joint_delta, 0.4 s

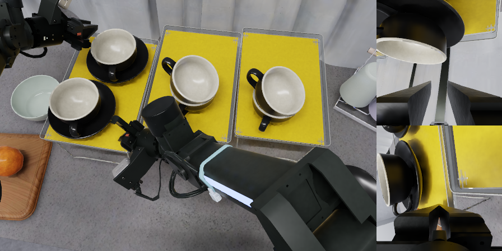R joints 38 130 78 14 -21 -109, 410 140 149, 34 74 -59, -24 -54 -81, 0. L joints 9 142 129 -27 39 22, 644 212 244, 63 -57 -53, 61 79 -12, 22. Camera 149 -9 752, 43 1 -90, -2 -100 -2

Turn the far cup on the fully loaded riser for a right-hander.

R500504500498516504500 L492511500497469499500
